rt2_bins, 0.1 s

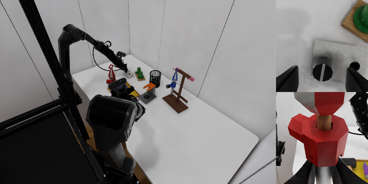R 163 3 228, 9 99 -13, 99 -8 7, 18. L 431 332 65, 56 5 -82, 17 -98 6, 48. Camera -83 -512 696, 46 59 -67, 79 -61 0

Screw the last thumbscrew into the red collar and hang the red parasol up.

0 128 128 128 128 128 128 255 130 128 126 128 128 128 134
